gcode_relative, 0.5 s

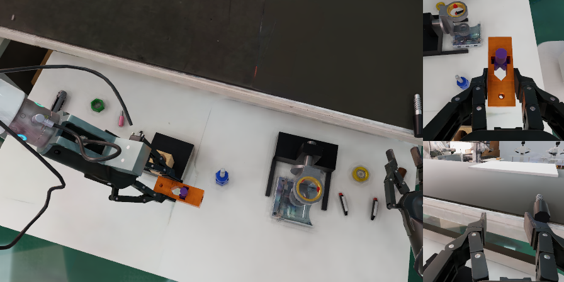R 531 -343 259, 96 29 -2, 30 -95 4, 47. L 352 104 304, -6 -71 -70, -99 11 -2, 32. Camera 232 5 931, 34 7 -94, 20 -98 0

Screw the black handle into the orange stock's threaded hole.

T1 G91 G1 X11.9 Y-30.9 Z-5.5 A0.9 B-0.8 C-7.7 S46.8
T2 G91 G1 X-3.7 Y3.1 Z-0.5 A0.1 B0.4 C-0.8 S0.0
